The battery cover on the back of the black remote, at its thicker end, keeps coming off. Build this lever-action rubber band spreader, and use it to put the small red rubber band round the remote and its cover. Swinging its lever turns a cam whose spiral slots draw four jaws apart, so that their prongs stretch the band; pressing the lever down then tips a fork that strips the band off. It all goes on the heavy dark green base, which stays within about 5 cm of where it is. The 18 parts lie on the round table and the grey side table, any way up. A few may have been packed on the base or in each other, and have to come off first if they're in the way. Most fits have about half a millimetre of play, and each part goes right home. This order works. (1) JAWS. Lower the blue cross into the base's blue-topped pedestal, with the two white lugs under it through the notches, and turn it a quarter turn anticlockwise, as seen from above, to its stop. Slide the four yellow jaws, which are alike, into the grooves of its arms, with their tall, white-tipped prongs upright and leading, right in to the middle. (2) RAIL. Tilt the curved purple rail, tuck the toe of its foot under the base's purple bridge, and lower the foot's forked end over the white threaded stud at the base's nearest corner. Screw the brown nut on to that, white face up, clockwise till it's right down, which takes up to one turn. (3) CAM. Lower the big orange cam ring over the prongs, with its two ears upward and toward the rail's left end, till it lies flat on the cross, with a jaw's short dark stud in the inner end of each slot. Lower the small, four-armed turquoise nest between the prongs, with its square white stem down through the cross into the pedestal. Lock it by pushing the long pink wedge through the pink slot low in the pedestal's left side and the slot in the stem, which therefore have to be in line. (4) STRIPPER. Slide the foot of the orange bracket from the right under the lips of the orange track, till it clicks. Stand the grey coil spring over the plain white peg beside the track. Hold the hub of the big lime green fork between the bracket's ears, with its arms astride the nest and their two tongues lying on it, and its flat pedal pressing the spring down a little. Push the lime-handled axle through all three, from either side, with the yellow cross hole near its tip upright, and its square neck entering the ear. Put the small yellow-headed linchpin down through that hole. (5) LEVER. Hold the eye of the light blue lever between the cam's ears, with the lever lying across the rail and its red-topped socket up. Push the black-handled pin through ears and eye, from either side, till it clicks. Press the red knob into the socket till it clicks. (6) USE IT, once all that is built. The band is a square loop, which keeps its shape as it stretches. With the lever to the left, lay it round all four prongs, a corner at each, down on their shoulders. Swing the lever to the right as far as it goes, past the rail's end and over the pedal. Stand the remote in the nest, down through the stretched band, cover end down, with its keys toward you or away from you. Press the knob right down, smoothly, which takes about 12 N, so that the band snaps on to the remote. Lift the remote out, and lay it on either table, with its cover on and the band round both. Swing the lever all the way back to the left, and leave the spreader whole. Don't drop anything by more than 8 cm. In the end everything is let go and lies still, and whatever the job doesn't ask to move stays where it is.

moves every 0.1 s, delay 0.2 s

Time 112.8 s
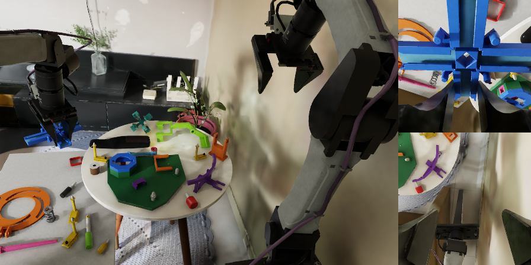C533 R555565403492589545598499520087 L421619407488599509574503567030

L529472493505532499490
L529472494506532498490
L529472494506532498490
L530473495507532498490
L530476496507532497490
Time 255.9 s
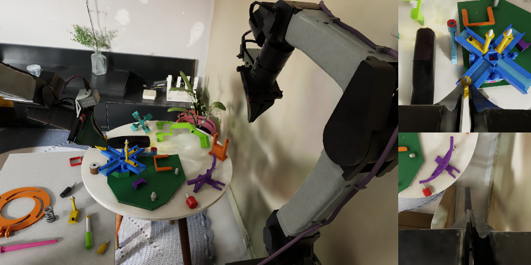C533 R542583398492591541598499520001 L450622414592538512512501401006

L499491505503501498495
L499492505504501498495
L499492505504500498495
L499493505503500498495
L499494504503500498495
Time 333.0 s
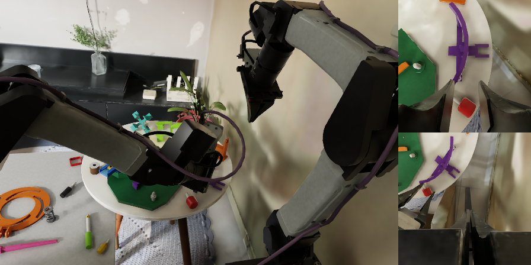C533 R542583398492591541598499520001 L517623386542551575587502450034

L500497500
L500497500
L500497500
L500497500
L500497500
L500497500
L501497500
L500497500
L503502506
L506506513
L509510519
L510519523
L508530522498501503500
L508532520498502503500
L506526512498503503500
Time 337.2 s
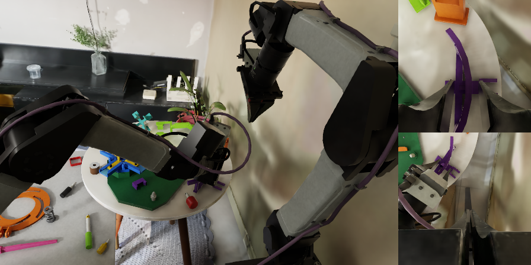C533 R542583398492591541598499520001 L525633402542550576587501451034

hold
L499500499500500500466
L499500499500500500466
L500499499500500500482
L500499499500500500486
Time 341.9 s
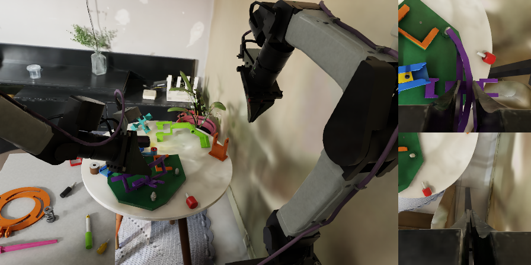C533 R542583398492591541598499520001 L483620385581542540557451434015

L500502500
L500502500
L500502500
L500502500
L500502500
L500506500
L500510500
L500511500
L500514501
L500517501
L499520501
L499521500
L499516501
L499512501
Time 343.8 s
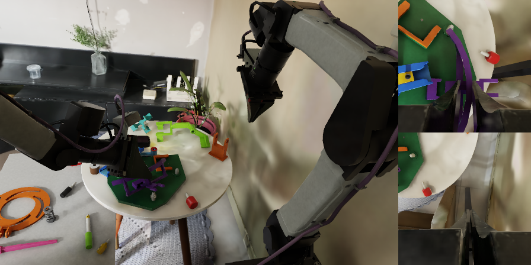C533 R542583398492591541598499520001 L483623386582542540557451434015

L499506500
L499502500
hold
hold
hold
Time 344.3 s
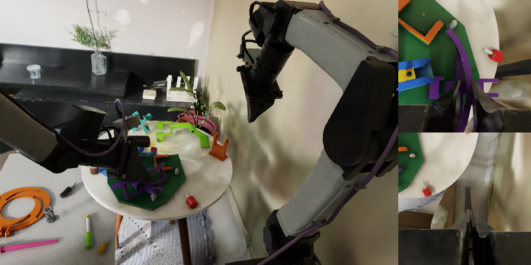C533 R542583398492591541598499520001 L483626385581543540558451435015

hold
L500501500
L500502500
L500502500
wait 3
L499501501
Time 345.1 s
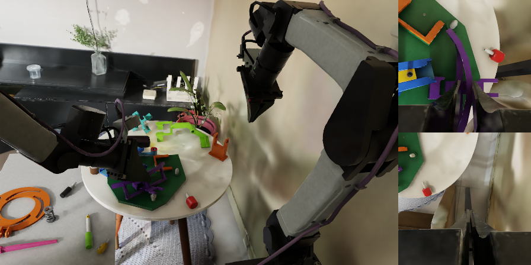C533 R542583398492591541598499520001 L483626386581543540558451435015

L498501501
L497501502
L497500503
L497501503
L498500503
L498500504
L497500506
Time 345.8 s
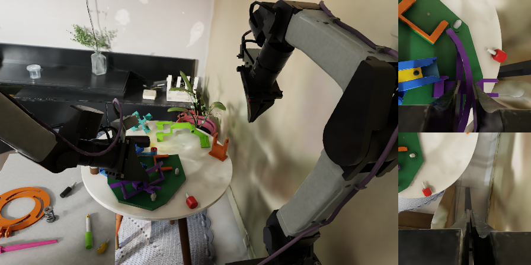C533 R542583398492591541598499520001 L481627386581543540558450436015

L495500507
L494501509
L495501509
L495501509
L495501508501499503490
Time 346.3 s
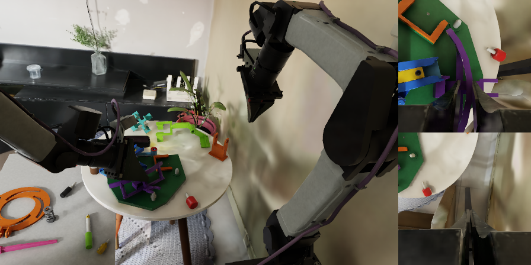C533 R542583398492591541598499520001 L481627387582542538556449435015

L495500508501498503490
L495500508501498503490
L496501506500498502490
L499501503
hold
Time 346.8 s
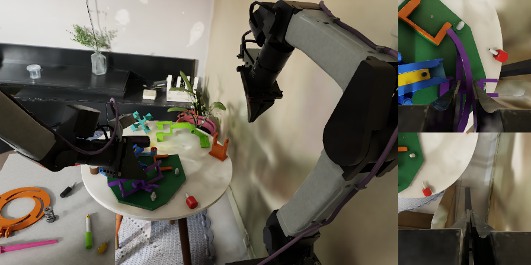C533 R542583398492591541598499520001 L480627388582541539556450434015

hold
hold
hold
L502501499504500504490
L503501498507500507490
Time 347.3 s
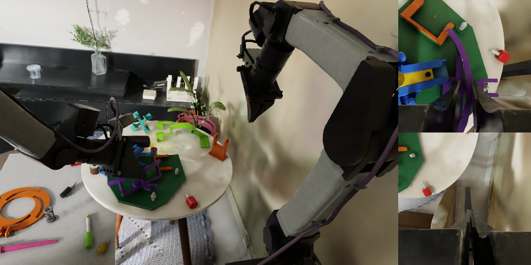C533 R542583398492591541598499520001 L479627389582542539557450435015

L502502498510500509490
L501501498512499510490
L501501498512499511490
L501502498513499511490
L501502498515499511490
L501503498516498512490
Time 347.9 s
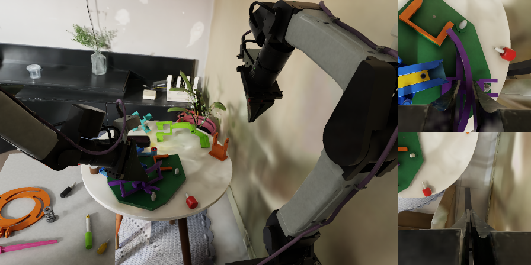C533 R542583398492591541598499520001 L481628388578546542560460431015

L501503498516498512490
L501504498516498512490
L500504499515498511490
L500504499514499510490
L499505499513499509490
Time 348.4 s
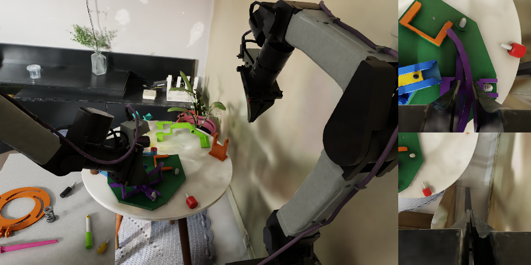C533 R542583398492591541598499520001 L482629387572550548564479426015

L499505499513499508490
L499505499513498508490
L499505499513498508490
L498504500510498506490
L497504501507498504490
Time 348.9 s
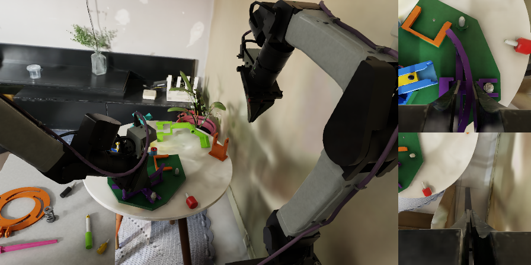C533 R542583398492591541598499520001 L483630386567551554565495424015

L497503501505499502490
L497503501504499501490
L497503501504499501490
L497503501504499501490
L497503501504499501490
L497503501504499501490
L497503501504499501490
L497503501504499501490
L497503501504499501490
L497503501504499501490
L497503501504499501490
L497503501504499501518
L497503501504499501518
L497503501504499501516
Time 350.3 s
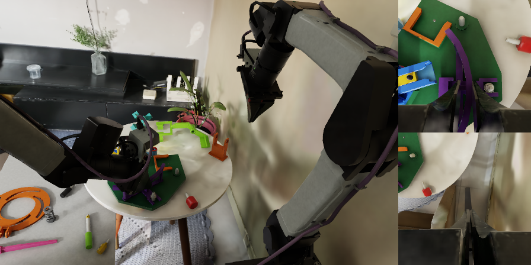C533 R542583398492591541598499520001 L483630385566550556565500424015

hold
L503497498
L504497498
L504497498
L503499497
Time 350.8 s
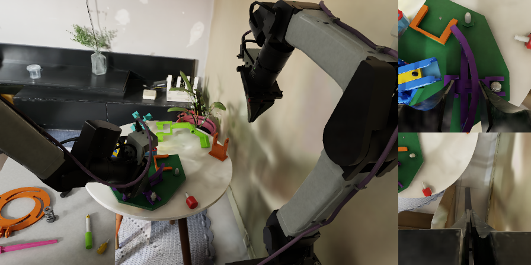C533 R542583398492591541598499520001 L481631386563550559567504425032

L502499497
L501499498
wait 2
L491492491
L482485483498500499500
L475476477
L473468475498501498500
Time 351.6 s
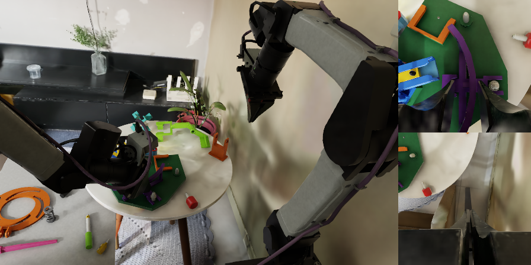C533 R542583398492591541598499520001 L481632385564550559566504425032

L472470474496501499500
L468476472494501500500
L473466478493501501512
L479455484493500502512
L477460500491498505508
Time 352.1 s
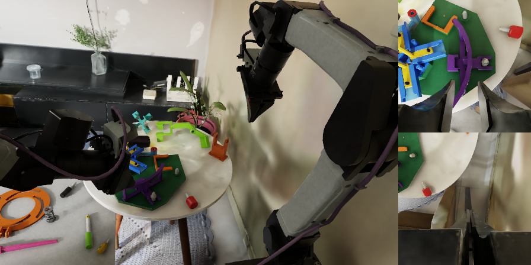C533 R542583398492591541598499520001 L473619377566546560566503425032

L472467514490495507500
L464481521488492509500
L460496520485492510500
L461504520484493511500
L461508522484493511500
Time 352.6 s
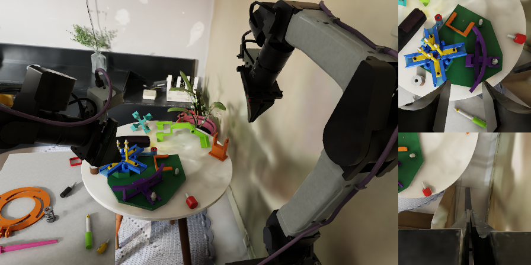C533 R542583398492591541598499520001 L463603381559552562572501430044

L471507513488495508500
L472505514489495507500
L469505517489495508500
L463503526488492509500
L470502519490494507500
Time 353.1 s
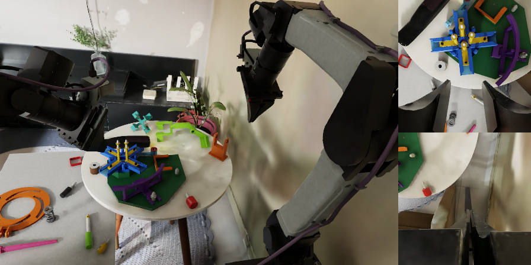C533 R542583398492591541598499520001 L452605389548565560578500438044

L476516510492496506500
L481530504493497505500
L481538505494497505500
L483534505495497504500
L487529505498498503500
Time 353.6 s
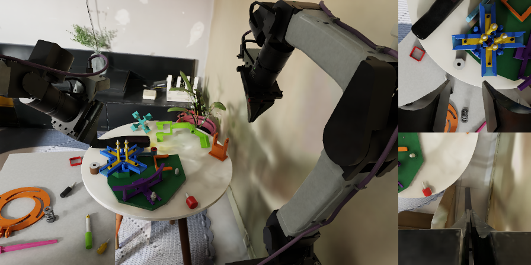C533 R542583398492591541598499520001 L444610398539573556583500444044

L491522506
L492522505
L492521505
L492518505
L492514506
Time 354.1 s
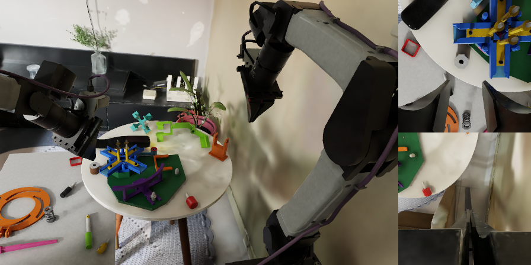C533 R542583398492591541598499520001 L442621398537576554583499444044

L492513505
L492512504
L491513503
L491513502
L491511502
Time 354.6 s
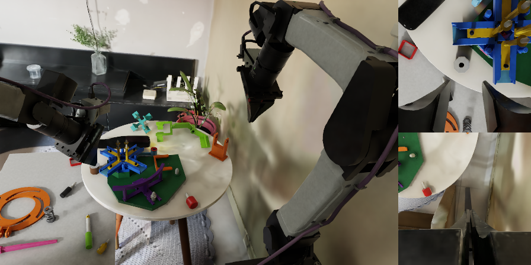C533 R542583398492591541598499520001 L442625399537575555583500444044

L491509502499498502500
L491506502
L491506502499498502500
L491506501498498502500
L491506500498498502500
